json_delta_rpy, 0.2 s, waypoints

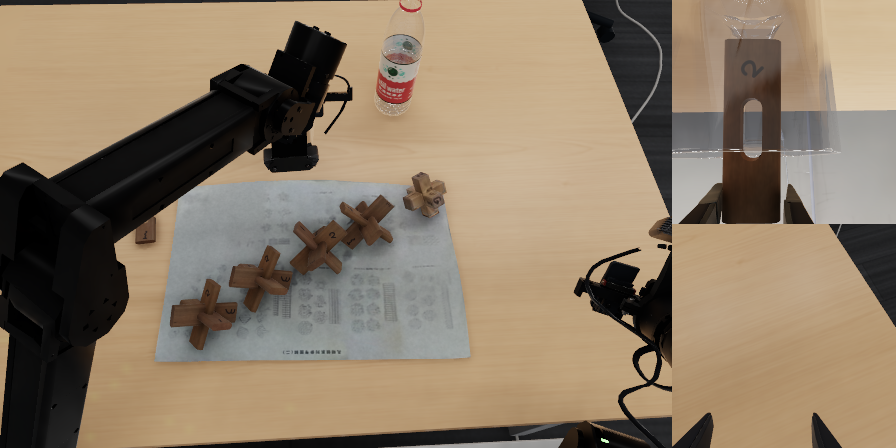R 203 -379 142, 67 -26 -70, -37 -93 0, 45. L 526 32 128, 77 4 -64, -4 100 2, 28. Camera -1 4 704, 46 -5 -88, -5 -100 3

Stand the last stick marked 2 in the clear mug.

{"right": {"position": {"x": -0.1, "y": 0.0, "z": 0.1}}, "left": {"position": {"x": 1.0, "y": -0.7, "z": -6.9}, "rotation": {"roll": -0.5, "pitch": -0.5, "yaw": 0.2}, "grip": 0.00}}
